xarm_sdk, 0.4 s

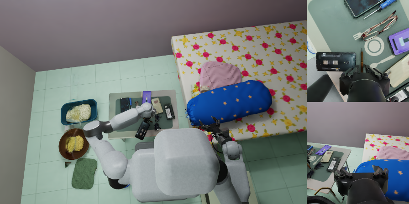R 298 -326 216, 77 22 -60, 28 -96 1, 88. L 358 79 12, 0 0 -100, 89 -46 0, 19. Camera 37 39 1352, 34 -1 -94, -6 -100 -2
right.set_servo_cartesian([297.8, -325.6, 216.0, 179.0, -53.3, 16.8])
right.set_gripper_position(850)
left.set_servo_cartesian([357.7, 79.0, 11.9, 179.9, -0.1, 62.8])
left.set_gripper_position(183)

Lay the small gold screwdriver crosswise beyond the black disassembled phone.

left.set_servo_cartesian([356.9, 75.7, 50.3, 179.9, -0.1, 62.7])
left.set_gripper_position(226)
